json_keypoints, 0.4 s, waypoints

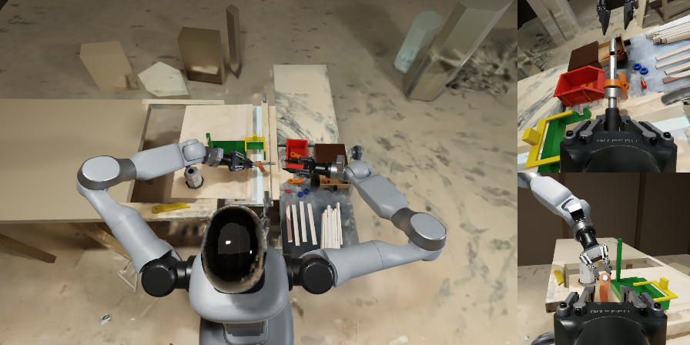R 469 -180 207, 27 94 -20, 96 -27 1, 39. L 513 -37 139, 18 -78 -60, -93 7 -37, 21. Camera -161 -40 1215, 51 -2 -86, -2 -100 2
{"right": {"points": [437.2, -293.5, 230.5, 441.0, -172.4, 206.5, 497.6, -188.3, 207.1]}, "left": {"points": [491.0, 57.3, 210.5, 494.1, -35.1, 131.4, 531.6, -37.9, 146.5]}}

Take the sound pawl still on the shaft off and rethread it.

{"right": {"points": [448.0, -235.4, 207.1, 453.1, -112.6, 193.3, 510.4, -129.6, 193.1]}, "left": {"points": [491.1, 57.2, 210.6, 503.6, -35.9, 135.2, 522.1, -37.2, 142.6]}}
